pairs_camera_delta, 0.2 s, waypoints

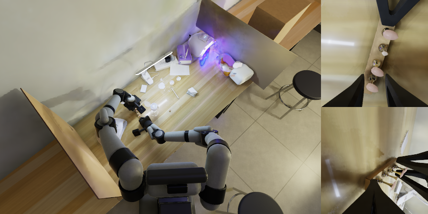R -130 78 1242, -53 -37 76, -34 -73 -59, 0. L -175 14 1259, 9 51 86, -68 66 -32, 28. Camera 1174, 0 -42 -91

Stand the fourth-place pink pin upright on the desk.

R: position x=+2 y=+4 z=+5 rotation rx=-1.1 ry=+0.9 rz=+0.7 | L: position x=-1 y=-1 z=+3 rotation rx=+0.2 ry=-0.3 rz=+0.2 grip=-25
